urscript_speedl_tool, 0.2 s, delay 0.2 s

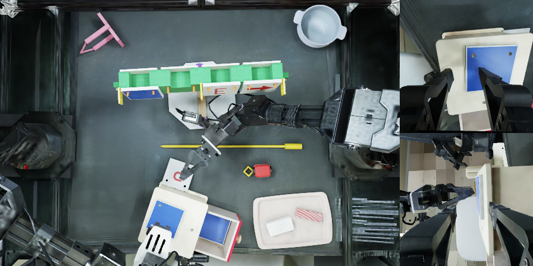R -52 727 -77, -73 0 -69, 1 100 -1, 36. L -118 729 -232, 5 99 13, 36 -14 92, 35. Camera 862, -1 100 4, 100 1 0

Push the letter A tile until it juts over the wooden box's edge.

speedl(in_tool([0.000, 0.000, 0.000, 0.00, 0.00, 0.00]), a=5) # right
rq_move(106) # right
speedl(in_tool([-0.001, -0.001, 0.000, 0.00, 0.00, 0.00]), a=5) # left
rq_move(113) # left
